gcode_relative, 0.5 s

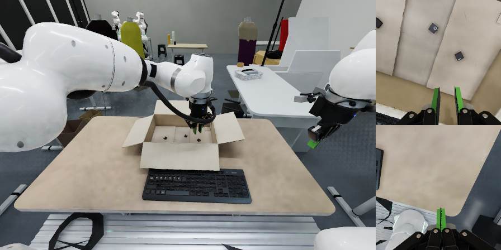R 314 -474 214, 0 0 -100, 34 -94 0, 0. L 496 -76 118, 1 0 -100, 37 -93 0, 25. Camera -53 -23 574, 79 -1 -61, 0 -100 2

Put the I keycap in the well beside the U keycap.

T1 G91 G1 X0.0 Y0.0 Z0.0 A0.0 B0.0 C0.0 S0.4
T2 G91 G1 X29.8 Y-9.5 Z-32.8 A-0.2 B0.6 C19.9 S25.0
